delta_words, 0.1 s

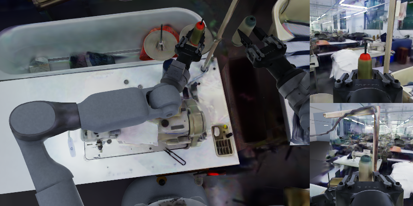R 250 609 381, -45 18 88, 89 0 45, 35. L 152 771 472, 42 18 89, 91 -1 -42, 35. Camera 1170, 0 96 27, 100 0 0

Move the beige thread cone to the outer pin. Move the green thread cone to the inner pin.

R right 0 close 35 L down 1 tipaway 0 open 20
